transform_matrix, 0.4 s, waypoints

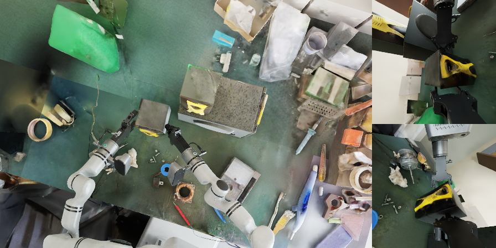R 424 290 124, 40 81 -42, 58 13 80, 0. L 392 418 123, 86 -12 -50, -51 -11 -86, 64. Camera 380 193 1592, 6 3 -100, 45 -90 0
right matrix: -0.706 0.585 0.399 0.424 0.566 0.129 0.814 0.290 0.425 0.801 -0.422 0.124; gripper: 0.000
left matrix: -0.054 -0.508 0.860 0.392 -0.987 -0.106 -0.124 0.418 0.154 -0.855 -0.495 0.123; gripper: 0.064

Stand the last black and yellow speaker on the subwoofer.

right matrix: -0.709 0.590 0.386 0.405 0.551 0.122 0.825 0.303 0.440 0.798 -0.412 0.149
left matrix: -0.086 -0.509 0.856 0.390 -0.981 -0.107 -0.162 0.397 0.174 -0.854 -0.491 0.145
